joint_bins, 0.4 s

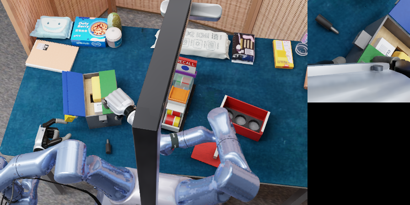R joints 81 -120 32 -85 -33 57 -66, 326 216 128, -9 39 -91, 61 75 27, 46, tips -23 73 135, -29 137 135, -29 83 76, -47 87 73, -63 88 64. L joints 10 -79 6 -82 91 86 -69, 226 373 132, 51 -84 19, 86 49 -13, 48, tips 33 76 136, 38 142 134, 36 85 76, 53 87 71, 71 91 66. Camera -339 -48 1463, 48 7 -87, 15 -99 0

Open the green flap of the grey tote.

107 139 125 119 110 115 174 135 128 128 128 128 128 128 128 128 128 128 128 128 128 128 128 128 128 128 128 128 128 128 139 128 128 128 128 128 128 128 128 128 128 128 128 128 128 128
